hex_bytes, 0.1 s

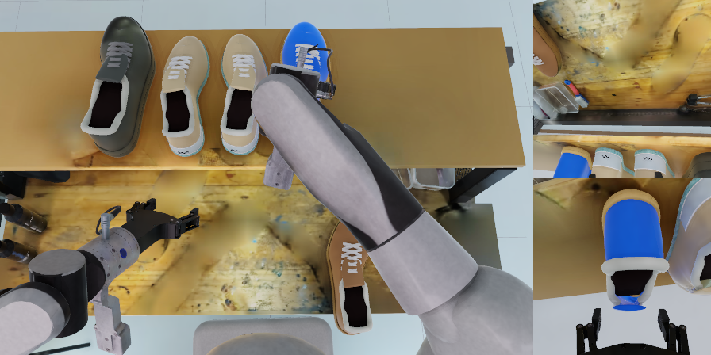R 62 721 398, 13 82 55, -97 0 23, 68. L -151 753 185, 31 77 55, -95 20 26, 69. Camera 1118, 0 95 31, 100 0 0

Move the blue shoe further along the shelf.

7FA8047FF80080080001A800800800800800800000
